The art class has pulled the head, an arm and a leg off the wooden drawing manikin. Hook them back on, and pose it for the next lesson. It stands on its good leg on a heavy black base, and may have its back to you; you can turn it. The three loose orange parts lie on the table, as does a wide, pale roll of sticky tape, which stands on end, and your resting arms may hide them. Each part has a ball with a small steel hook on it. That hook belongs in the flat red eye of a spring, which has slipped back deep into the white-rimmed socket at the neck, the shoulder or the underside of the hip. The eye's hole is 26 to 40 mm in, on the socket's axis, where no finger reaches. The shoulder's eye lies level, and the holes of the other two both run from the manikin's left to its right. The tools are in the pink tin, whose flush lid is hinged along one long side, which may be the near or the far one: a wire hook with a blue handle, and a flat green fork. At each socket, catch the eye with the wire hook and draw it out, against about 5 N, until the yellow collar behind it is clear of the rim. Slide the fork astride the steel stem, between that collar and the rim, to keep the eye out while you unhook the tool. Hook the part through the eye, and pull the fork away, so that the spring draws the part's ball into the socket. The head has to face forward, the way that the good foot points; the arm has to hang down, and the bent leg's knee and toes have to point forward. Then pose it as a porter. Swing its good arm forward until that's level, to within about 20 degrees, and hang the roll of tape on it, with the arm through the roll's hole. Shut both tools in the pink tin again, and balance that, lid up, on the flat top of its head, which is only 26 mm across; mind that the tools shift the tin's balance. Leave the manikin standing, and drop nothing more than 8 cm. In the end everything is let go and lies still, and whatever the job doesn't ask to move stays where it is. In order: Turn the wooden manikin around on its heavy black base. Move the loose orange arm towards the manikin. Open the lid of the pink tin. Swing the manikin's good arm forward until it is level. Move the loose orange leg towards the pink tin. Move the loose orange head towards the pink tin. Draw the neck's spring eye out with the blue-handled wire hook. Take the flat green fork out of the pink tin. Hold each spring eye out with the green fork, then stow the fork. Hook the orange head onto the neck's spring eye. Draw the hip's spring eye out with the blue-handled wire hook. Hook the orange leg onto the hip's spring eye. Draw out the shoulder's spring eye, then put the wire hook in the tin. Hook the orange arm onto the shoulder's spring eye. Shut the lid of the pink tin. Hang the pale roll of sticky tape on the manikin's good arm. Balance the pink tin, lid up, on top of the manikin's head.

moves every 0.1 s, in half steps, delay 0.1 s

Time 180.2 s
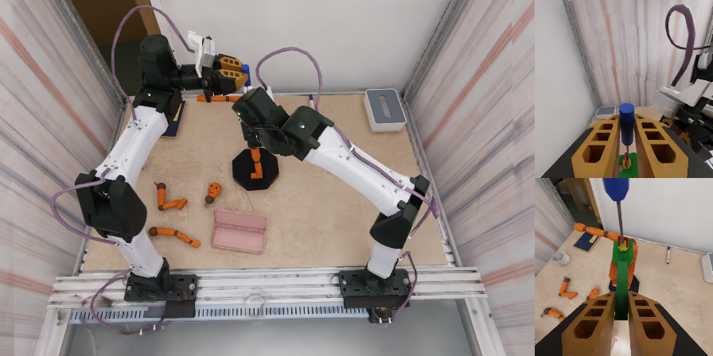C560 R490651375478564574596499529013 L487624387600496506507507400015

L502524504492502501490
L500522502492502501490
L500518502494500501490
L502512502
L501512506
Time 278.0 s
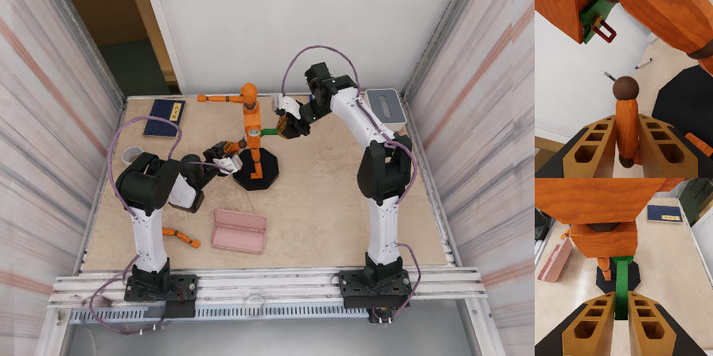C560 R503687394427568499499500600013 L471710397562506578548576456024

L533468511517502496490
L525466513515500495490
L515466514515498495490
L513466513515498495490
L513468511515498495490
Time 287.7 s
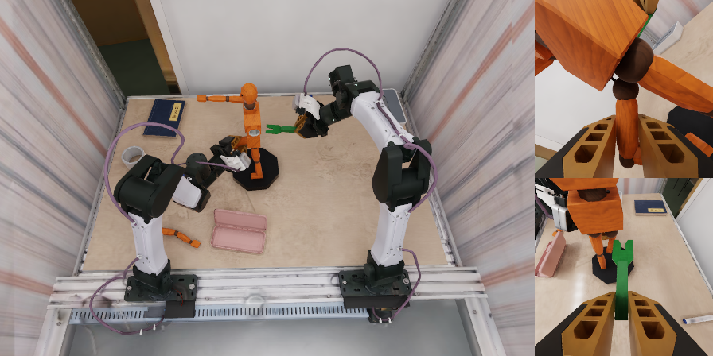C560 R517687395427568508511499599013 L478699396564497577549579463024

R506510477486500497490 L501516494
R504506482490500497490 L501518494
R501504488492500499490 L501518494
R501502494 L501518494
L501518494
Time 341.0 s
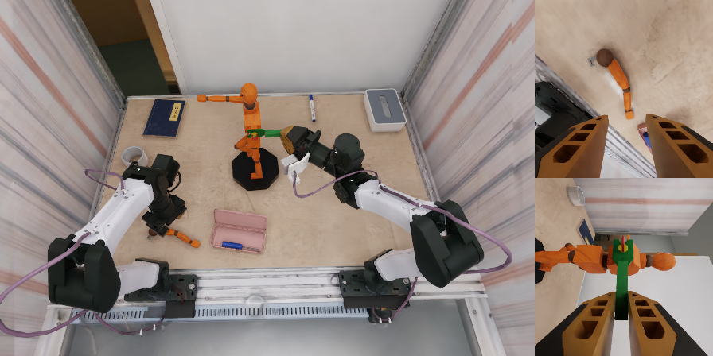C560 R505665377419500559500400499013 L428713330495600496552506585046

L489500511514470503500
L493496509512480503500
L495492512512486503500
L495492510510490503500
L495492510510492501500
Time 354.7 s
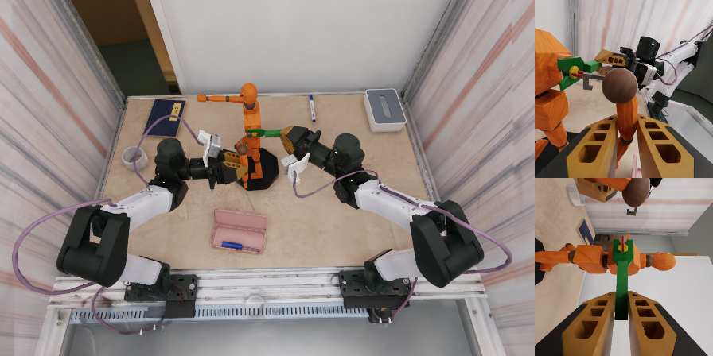C560 R505665377419500559500400499013 L486673356600499506506470405020

L523480512521516494490
L521490512517510496490
L519496512513508495490
L515498510512504497490
L511494509510504497490
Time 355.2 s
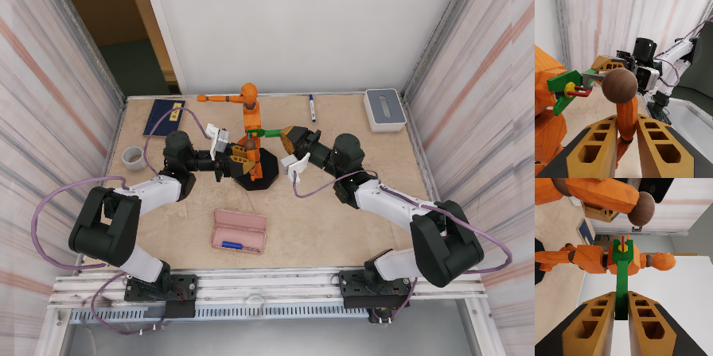C560 R505665377419500559500400499013 L490672359600497500500475403020

L509496509508502497490
L509498511506502499490
L511502511
L511500511
L507500509
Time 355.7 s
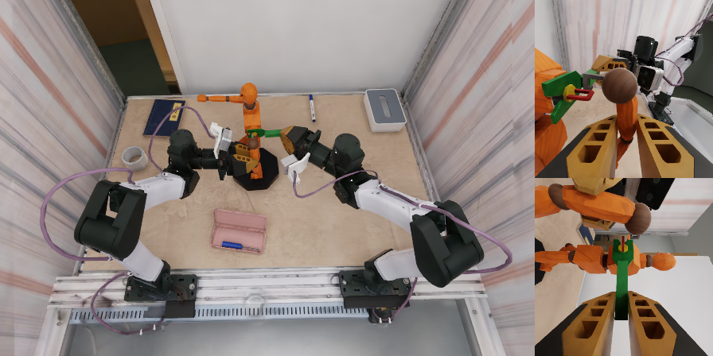C560 R505665377419500559500400499013 L492673361600497499498477403020

L503500506
L501498506
L502496504
L502496504
L502496504
L502496504
L500498504
hold
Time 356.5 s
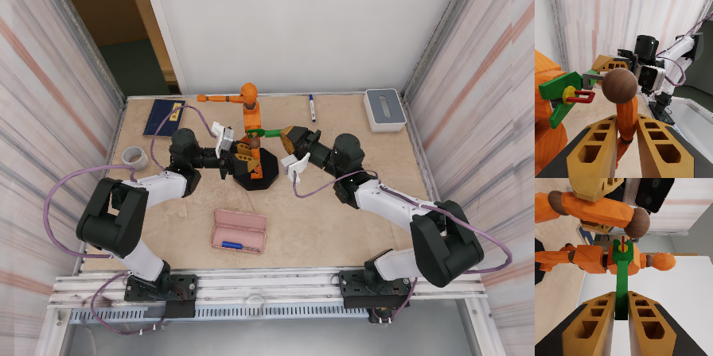C560 R505665377419500559500400499013 L492673361600497498498478403020

hold
hold
hold
L500502502
L502506504498500500490
L501510506
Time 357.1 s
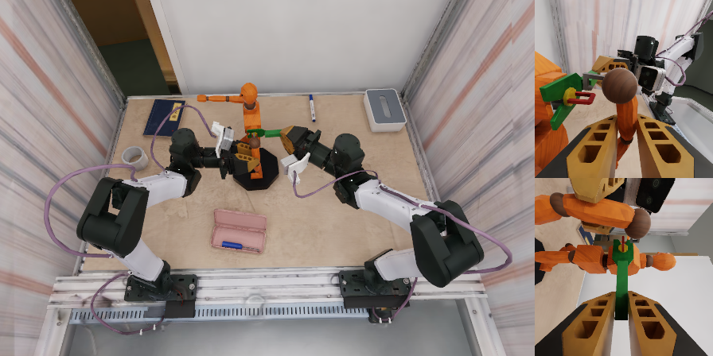C560 R505665377419500559500400499013 L492673362600496498498479402020

L501512506496500502490
L500506504
hold
hold
L500504500
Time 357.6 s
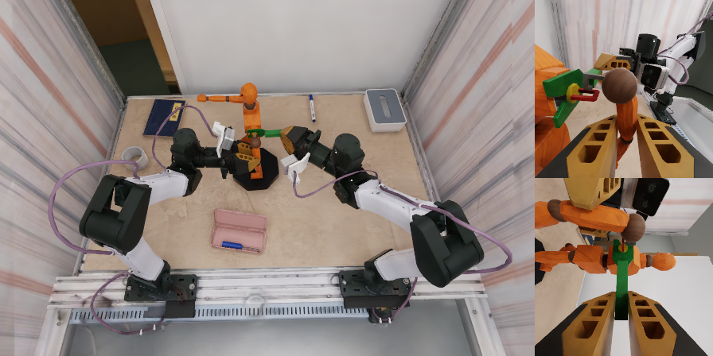C560 R505665377419500559500400499013 L493674362600496498498479402020

L500504500
L498504500
L500504500
L500504500
hold
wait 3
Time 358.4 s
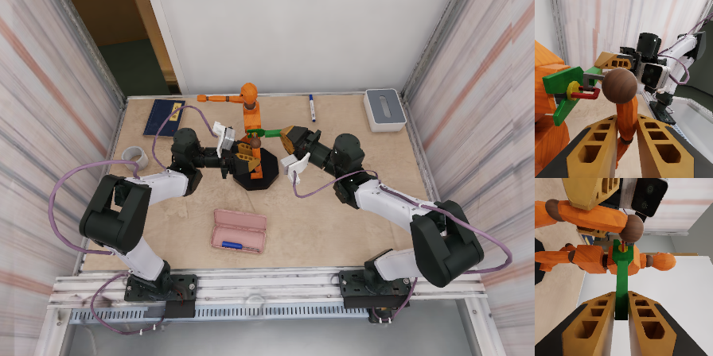C560 R505665377419500559500400499013 L493675362600497498498477403020

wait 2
L498502498
L498506498498500500490
L498508498
L498510498
L498514498496500502490
L498516498
L496520498494500501490
L496522500494498501490
L496522500494498501490
L496520498494500501490
L496518496494500501490
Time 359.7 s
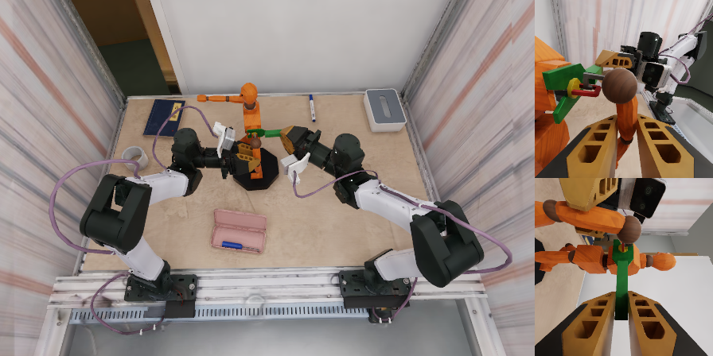C560 R505665377419500559500400499013 L493675363600497498498476403020

L496518496494500501490
L496516496
L496508498
L498502500
hold
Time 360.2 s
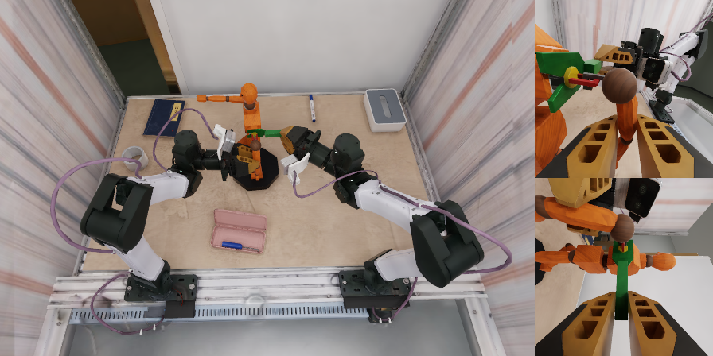C560 R505665377419500559500400499013 L492677362600498498498475403020

hold
L501502494
L501504488
L502504484498502502490
L500504484
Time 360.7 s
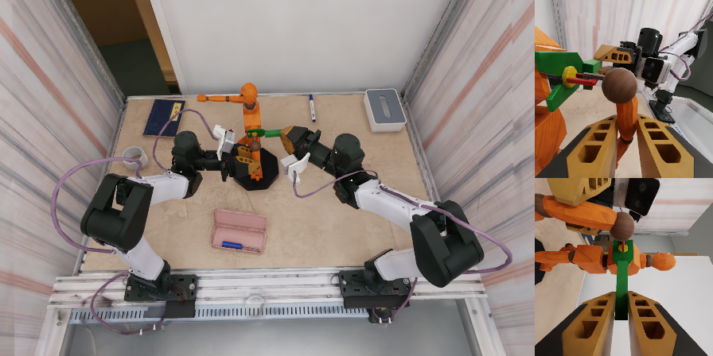C560 R505665377419500559500400499013 L492677362600497499498476403020

L499502486494502501490
L499504486494502501490
R512500499 L501504488494502501490
R522500500500504500490 L501502488494502503490
R532500499500506500490 L501502488494502503490
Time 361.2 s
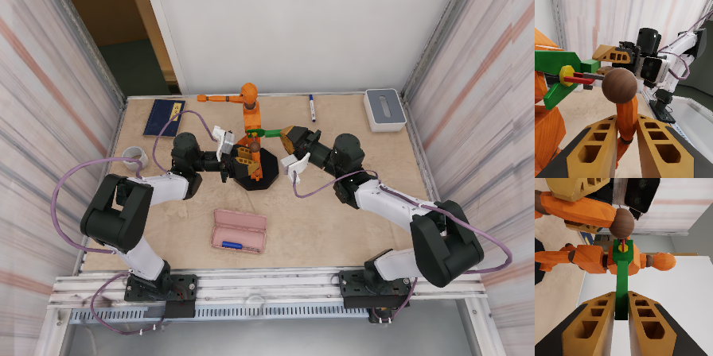C560 R505665377419500559500400499013 L492677361600497499498477403020

R540500498502510500490 L501502488494502503490
R545500496502510500490 L501504490494502503490
R543500494502510500490 L501504490494502501490
R543498494502510502490 L503504490
R541496494502510502490 L503504492
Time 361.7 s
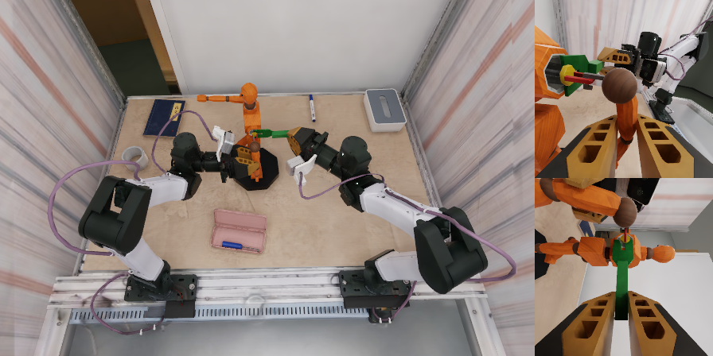C560 R510666377421500562500400499013 L492677361600498500499475403020

R539494492504510502490 L501504492
R537492492504510502490 L501504490498506502490
R533492491504508502490 L501504490498506502490
R525490492504508502490 L501504490
R523492492504506502490 L501502492
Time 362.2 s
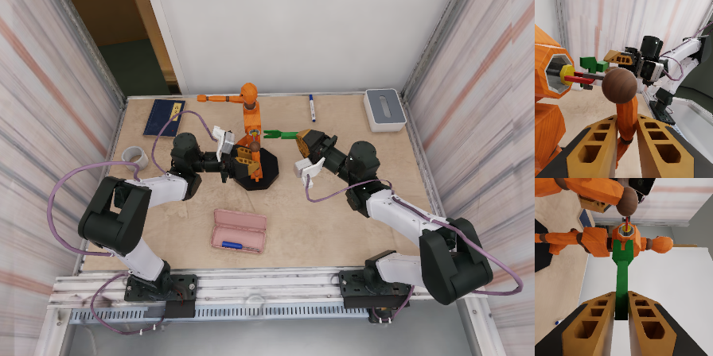C560 R516667376424499565500400499013 L492677361600498501500474403020

R523494492504506502490 L501502492
R527494493504508502490 L501502492
R527490493504508502490 L501502492
R523488492504506502490 L501502492
R519488496504506502490 L501502494
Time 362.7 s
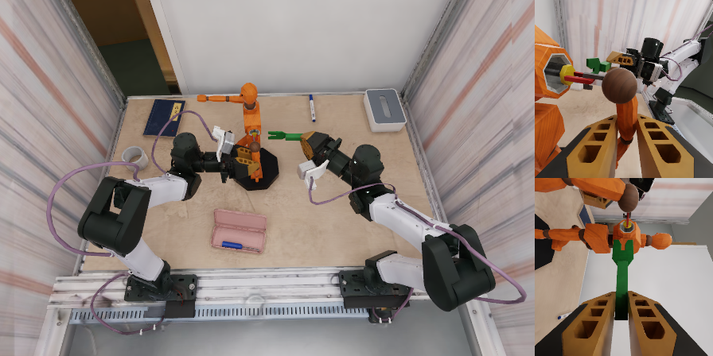C560 R519666375426498567500400497013 L492677361600498500499474403020

R514494497 L500502496
R510498497
R510498499
R510496499
R510494499
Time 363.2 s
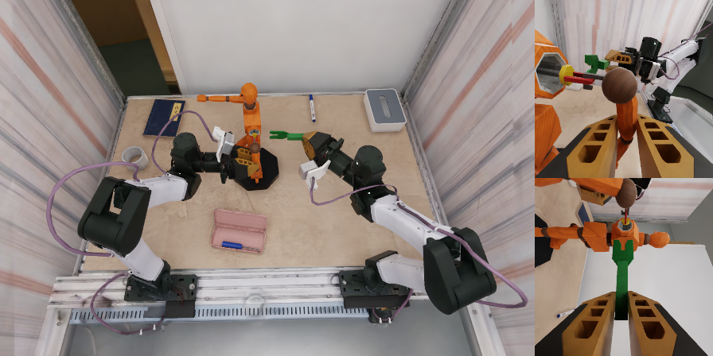C560 R520666375427498568500400497013 L492677360600498498498474403020

R506494499
R504498500
hold
hold
hold
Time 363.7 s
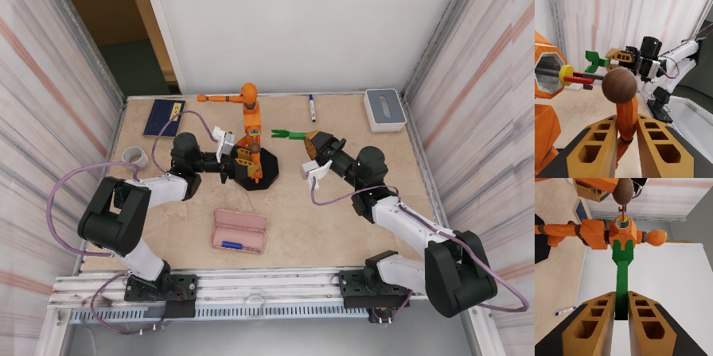C560 R521665375428497569501400496013 L492677360600498498498475403020

L499502510
L498500518
L498500524
L499500532
L498500536502496498490
L498500538
L498500538502494498490
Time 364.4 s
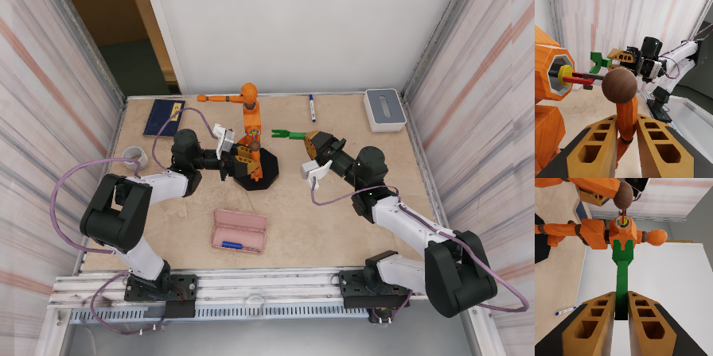C560 R521665375428497569501400496013 L492677362600498496496474404020

L498500540502494498490
L498500540502494498490
L498498540502494498490
L498500536502494498490
L496498538502494498490
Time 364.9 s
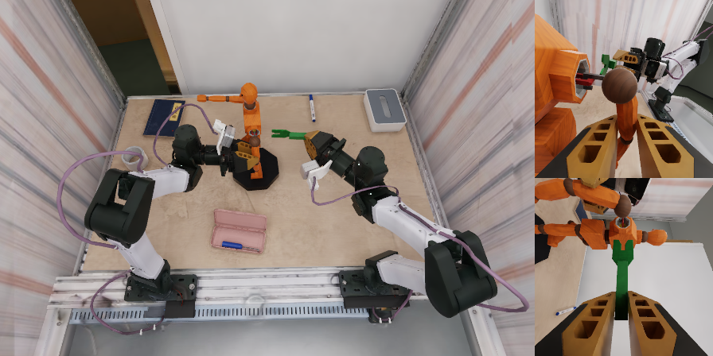C560 R521665375428497569501400496013 L492677365600498496495474403020

L496498538502492498490
L496498536502492498490
L499498532502492498490
L497498530502492498490
L497498526500492498490
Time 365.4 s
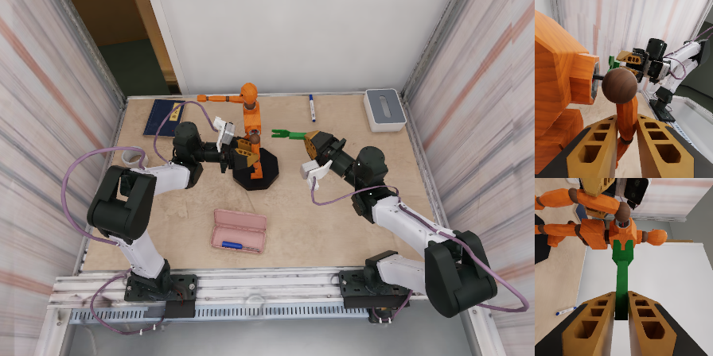C560 R521665375428497569501400496013 L492677368600498496495475403020

L498498524500492498490
L498498524502492498490
L498498524500492498490
L498500522500494498490
L498500518500494498490
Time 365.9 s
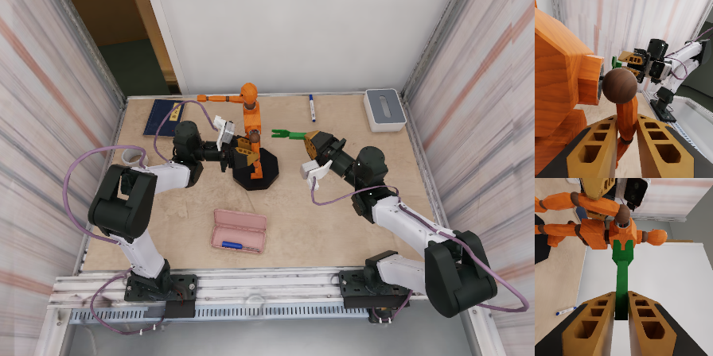C560 R521665375428497569501400496013 L492677369600498496496475403020

L499500514
L499500510
L499500508
L497498506
L497500506
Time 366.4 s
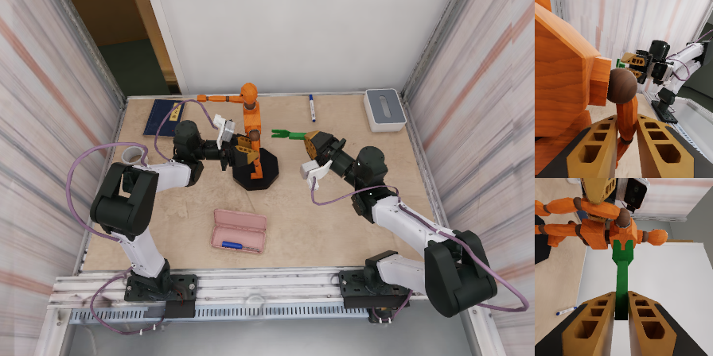C560 R521666375428497569501400496013 L492677370600497497496475403020

L498500504
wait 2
L500500502500498500514
L500500502500498500510
L500500502500498500509
L499498508
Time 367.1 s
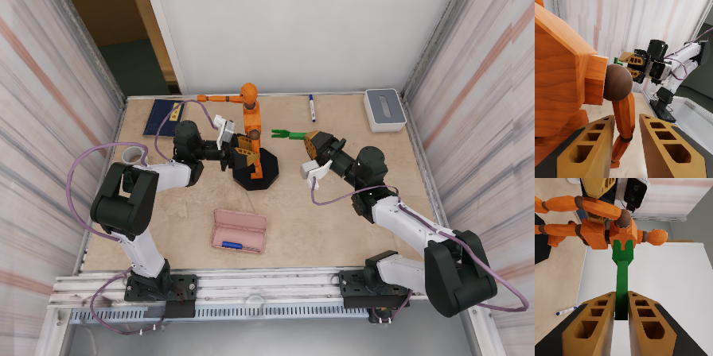C560 R521666375428497569501400496013 L492677369600497495495474403030

L499498508
L501498506
L472504503500498502500
L442508500498500502500
L442506498
R507516489486506501490 L441504506498496504500
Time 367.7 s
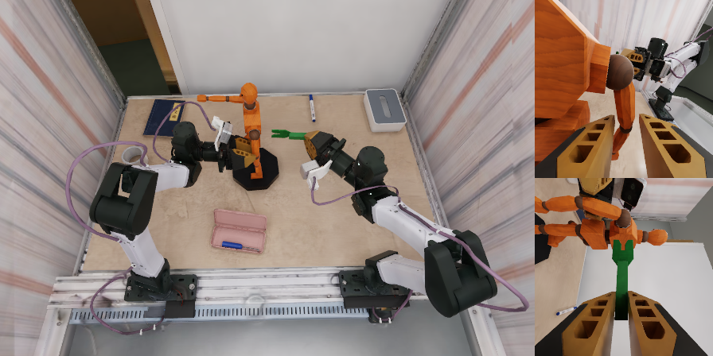C560 R521666375428497569501400496013 L486681370600498498497470405030

R516530477472514501490 L449500505497494506500
R524530460466518503490 L460496494497498508500
R525516448466518503490 L463486488503498506500
R522510444468516503490 L467476485507500507500
R519516446468516503490 L471474485510500505500
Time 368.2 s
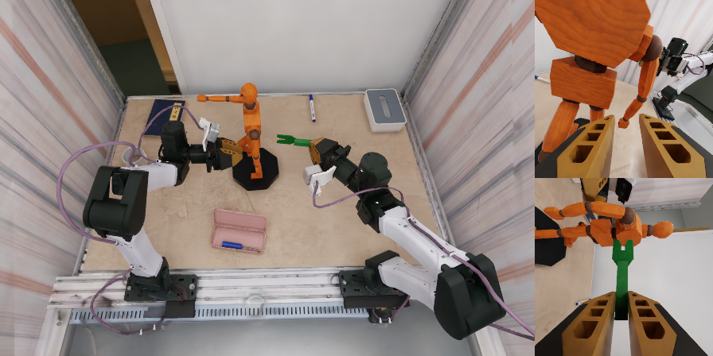C560 R525667369434506575503401511013 L478686373600505506507459409030

R517518445466516503490 L471474489510498505500
R517516445466518501490 L473468493512498505500
R517510445466518501490 L470464497511496507500
R519498448468518501490 L470460499513496507500
R517484447470518503490 L468458501513494507500
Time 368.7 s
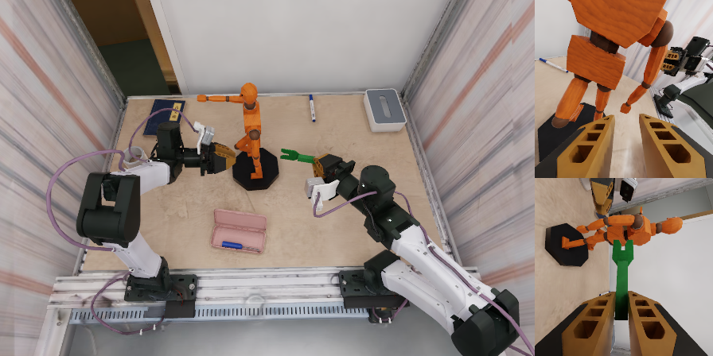C560 R527672358440521577505405530013 L473689373599513511516452414030

R515480445469518505490 L468460501511494507500
R508484440465516505490 L464462502509494509500
R504486438463516504490 L461462504509492511500
R493486433459512504490 L455462504507490513500
R485486432457510506490 L451466503503488514500
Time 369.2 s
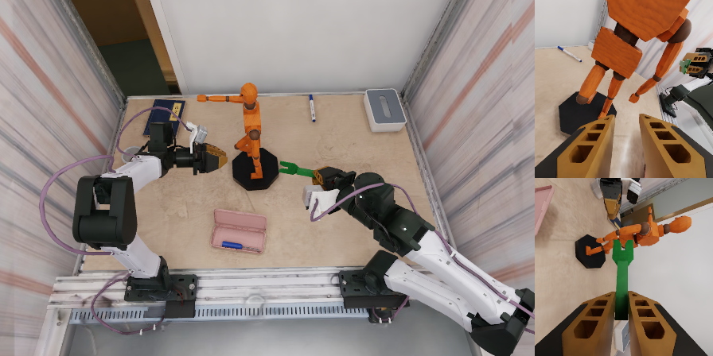C560 R525670347442535574508412548013 L466692374596522517527447419030

R472488437457506506490 L447468507500486518500
R459498444457502506490 L443470510498484520500
R470504461467502505490 L455466506503490514500
R461504464469500507490 L453468507501490514540
R449500465469496509490 L451470511498488516540
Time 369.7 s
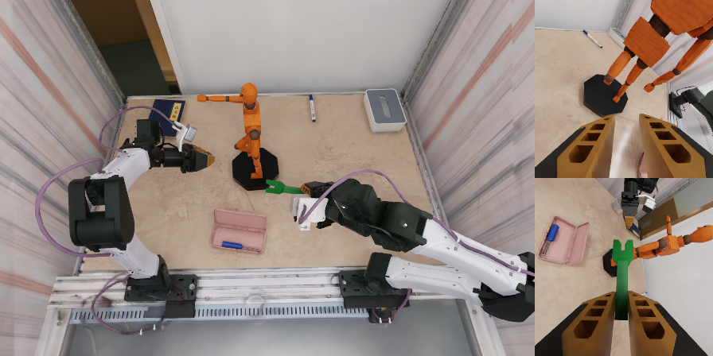C560 R516672335440553560507429570013 L455695376589539526545443432049

R445490466473492511490 L452468515501488514540
R437494470475492514490 L450474517501486514525
R429508469473490513490 L450480517498486516515
R423508466474488516490 L450480519496486516500
R416508474476490522490 L447480523496484516500
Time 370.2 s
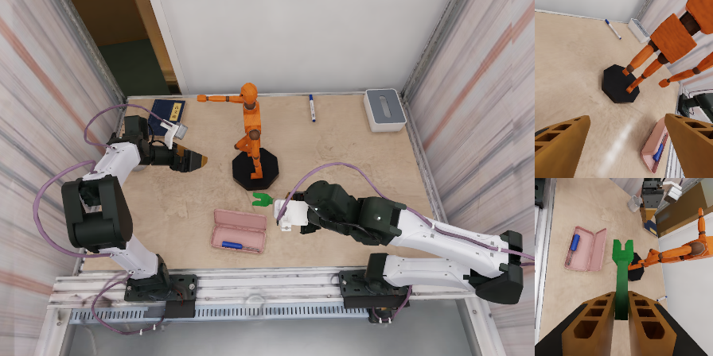C560 R506681330442565548504443582013 L445696378579553532561444444093

R412506479477492526490 L445486525494484516500
R413508483482494524490 L447488523493484513500
R415522484482494522490 L447488523491482513500
R419534484482496520490 L445488523490482515500
R425540487484498519490 L447486523491482513500
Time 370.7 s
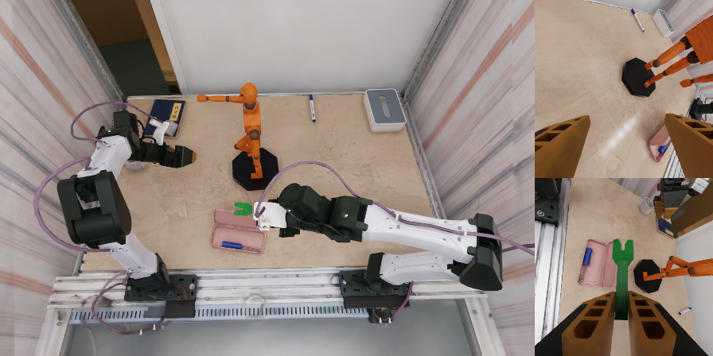C560 R495688329439568540507454589013 L435699381568565534573447456093

R429546487484498519490 L445486525490480515500
R431546487486500519490 L445488525490480515500
R435546490486500519490 L447488523490480515500
R437548490486502517490 L441488524488478515500
R441552490488502515490 L437490526486476517500
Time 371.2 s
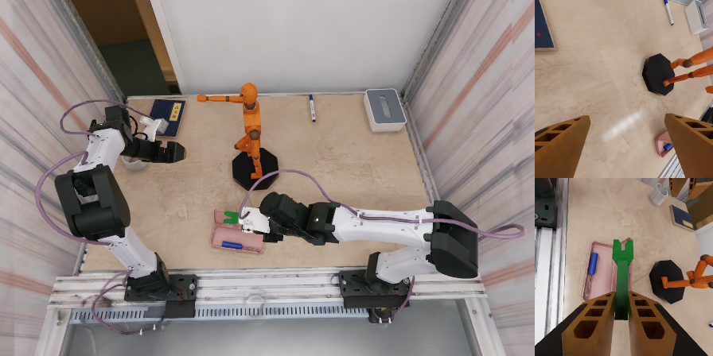C560 R486704329440572535511464593013 L424702383554577534584453472093

R449542489491502513490 L445488525491478513500
R455544488491500511490 L439492524488476517500
R459544488491502509490 L431494523484472519500
R467542487493500507490 L421496528482470522500
R476542484494498503490 L415498526479468526500
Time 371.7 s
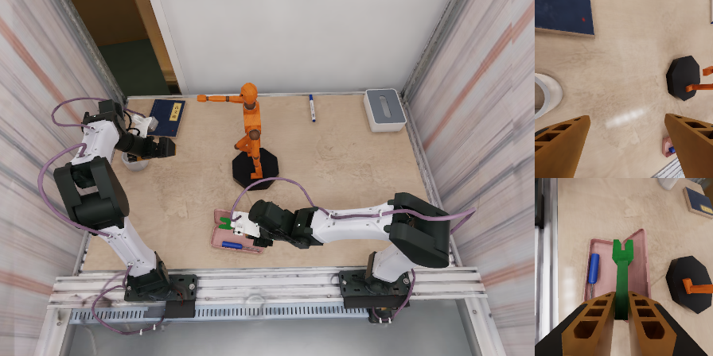C560 R481717329442575533515470594013 L413706386538588529592463491093

R479520484498496504490 L415500522477466526500
R479502486499494506490 L416500520475466526500
R479490488501494508490 L416502518475466526500
R481488488501494508490 L416502516475466526500
R483490488499494508490 L441496508482476518500
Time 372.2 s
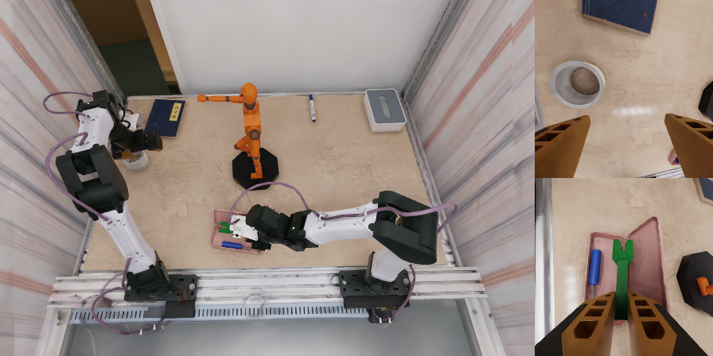C560 R480722328443576532516472595013 L395710391514598517597483518093

R483492488499494506490 L447494507484478517500
R485492488499496506490 L453492507486480515500
R491494491 L454490514491480513500
R494496495 L458492514493482511500
L465490511493486507500
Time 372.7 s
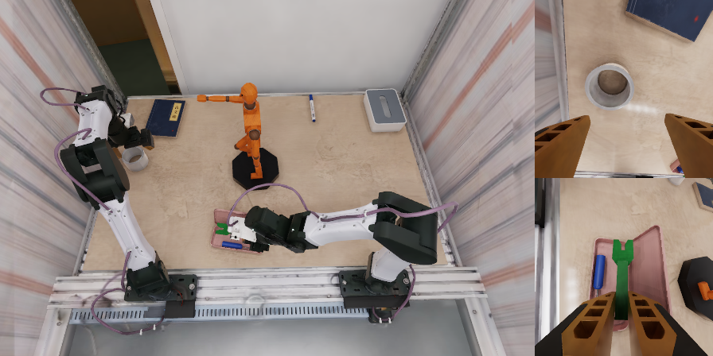C560 R478721327441574531514472595013 L388713393503600508596495529093

L471488513497488506500
L475488512498490504500
L481488512500492502500
L484486517504494500500
L486486519506494501500
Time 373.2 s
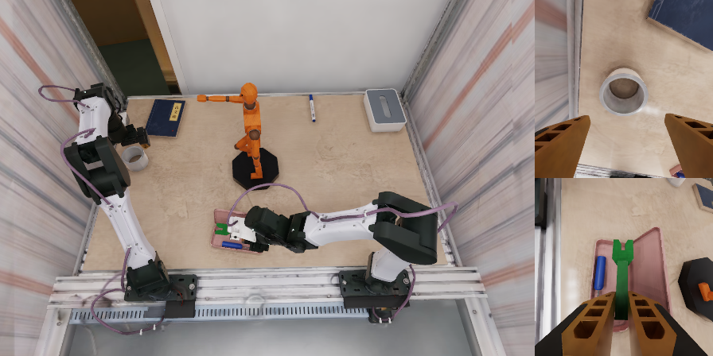C560 R478721327440574530514473595013 L383714395498600503594501534093

L488486517506496501500
L488484515506496499500
L493486511506498499500
L493484507506498499500
L495484508506498499500
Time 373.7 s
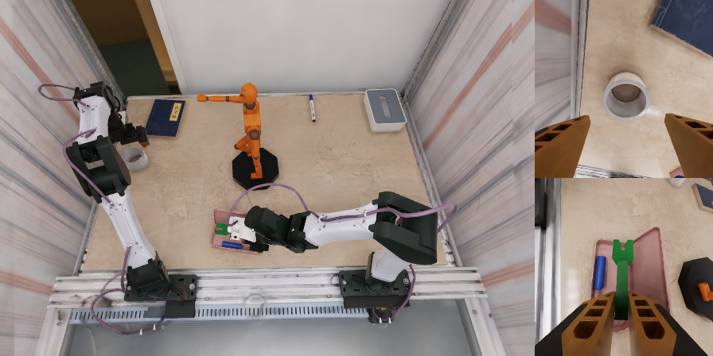C560 R478721327440574530514473595013 L382714397497600503594502535093

L495484508506498499500
L495484508506498497500
L497484508506498497500
L499488508
L504494504
L508496503
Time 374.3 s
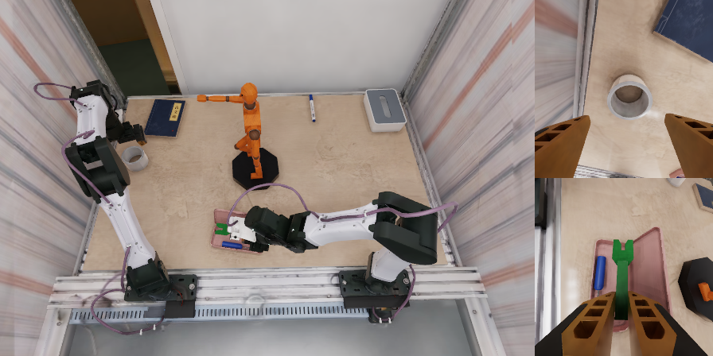C560 R478721327440574530514473595013 L380713397496600505593502536093

L508498503
L506498503
L504498502
hold
hold
